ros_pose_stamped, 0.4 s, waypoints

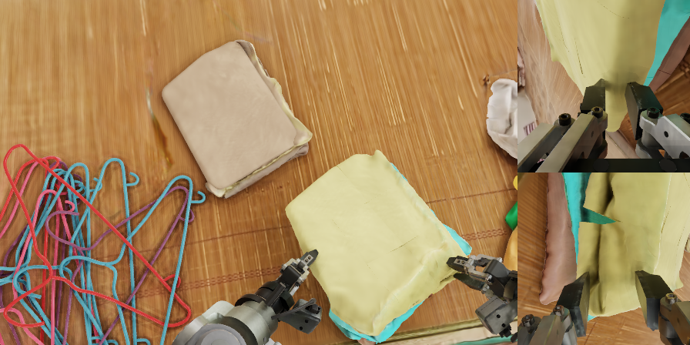R 275 -323 138, 45 43 -78, 56 55 62, 39. L 335 -94 119, 53 -62 -58, -37 45 -82, 17. Camera 118 33 1158, 35 -5 -94, -14 -99 0
right_pose: {position: {x: 0.2752, y: -0.3230, z: 0.1377}, orientation: {x: 0.370, y: 0.869, z: 0.301, w: 0.130}}
right_gripper: {position: 0.0394}
left_pose: {position: {x: 0.3350, y: -0.0937, z: 0.1193}, orientation: {x: -0.304, y: 0.834, z: -0.430, w: 0.164}}
left_gripper: {position: 0.0169}

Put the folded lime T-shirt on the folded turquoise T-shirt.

right_pose: {position: {x: 0.2703, y: -0.3241, z: 0.1269}, orientation: {x: 0.368, y: 0.869, z: 0.305, w: 0.129}}
right_gripper: {position: 0.0000}
left_pose: {position: {x: 0.3283, y: -0.0973, z: 0.1051}, orientation: {x: -0.303, y: 0.835, z: -0.430, w: 0.162}}
left_gripper: {position: 0.0000}
